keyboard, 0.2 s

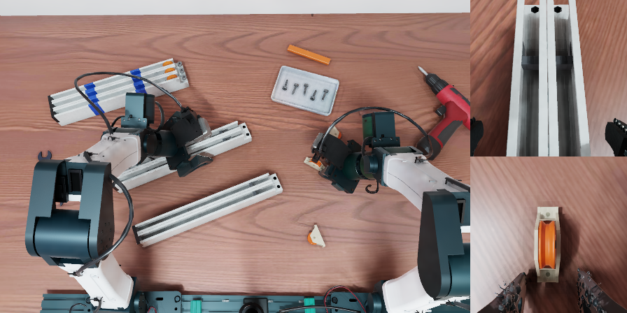R 182 885 290, -43 87 25, 51 1 86, 35. L -113 860 344, 66 71 25, 35 0 -94, 81. Camera 900, -4 94 34, 100 4 0

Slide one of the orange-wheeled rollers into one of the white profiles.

R> s1 x1 L> r3 w2 x1
